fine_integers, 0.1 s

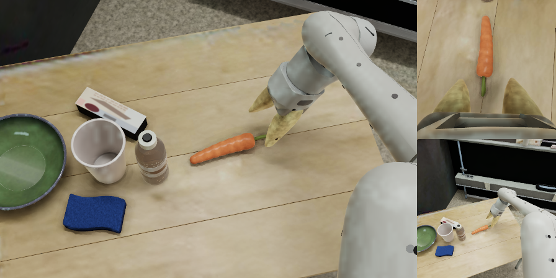R 663 -36 64, -19 40 -90, 90 43 1, 72. Camera 155 23 1071, 42 4 -91, 9 -100 0
66275,-3644,6391,-14579,-23133,-3480,7243

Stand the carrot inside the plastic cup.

65521,-2600,4194,-14547,-23117,-3432,7270
